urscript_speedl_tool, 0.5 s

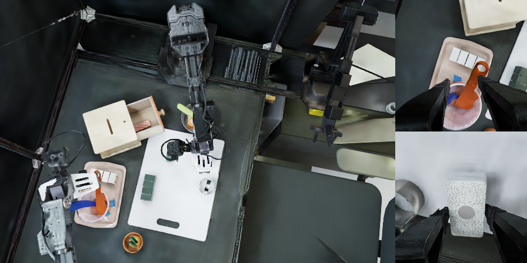R 29 1235 214, 0 99 -15, -6 15 99, 38. L -336 1032 127, -8 89 44, 97 -2 22, 29. Camera 1286, 1 97 25, 100 -1 0

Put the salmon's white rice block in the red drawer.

speedl(in_tool([0.094, 0.047, -0.193, -0.20, 0.00, -0.20]), a=5) # right
rq_move(151) # right
speedl(in_tool([0.000, 0.001, 0.000, 0.00, 0.00, 0.00]), a=5) # left
rq_move(130) # left
